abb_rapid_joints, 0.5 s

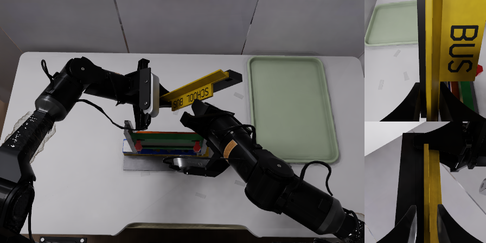R joints 57 74 -62 -49 33 -80, 293 -36 352, 76 45 -48, -8 79 61, 18. L joints -17 103 -81 -55 61 99, 353 34 260, 8 -78 -61, -99 -2 -11, 16. Camera 32 2 929, 37 0 -93, 2 -100 1
T_ROB_R: MoveAbsJ [56.7,74.0,-62.5,-48.6,32.6,-80.4], vmax, fine, tool0;
T_ROB_R: g_MoveTo 18.2;
T_ROB_L: MoveAbsJ [-16.9,102.6,-81.1,-55.3,61.2,98.7], vmax, fine, tool0;
T_ROB_L: g_MoveTo 16.0;

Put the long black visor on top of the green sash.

T_ROB_R: MoveAbsJ [54.8,78.0,-63.2,-51.3,28.8,-78.2], vmax, fine, tool0;
T_ROB_R: g_MoveTo 17.8;
T_ROB_L: g_MoveTo 0.0;
